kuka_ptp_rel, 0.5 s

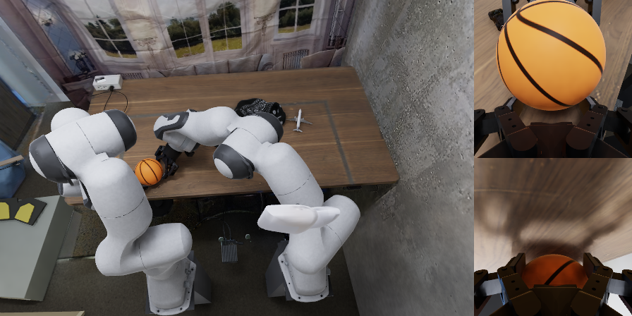R joints 41 48 3 -94 63 132 9, 419 313 25, -36 60 -71, -86 -51 1, 72. L joints 8 22 29 -144 -75 122 117, 377 387 28, 36 -61 -71, -86 -51 0, 72. Camera -200 2 1129, 51 -3 -86, -8 -100 -1

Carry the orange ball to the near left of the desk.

R: PTP_REL {A1 0.01, A2 0.02, A3 0.05, A4 0.06, A5 -0.03, A6 0.02, A7 0.09}
L: PTP_REL {A1 -0.12, A2 -0.06, A3 0.10, A4 -0.02, A5 0.09, A6 0.00, A7 -0.10}
L: GRIP(72.0)
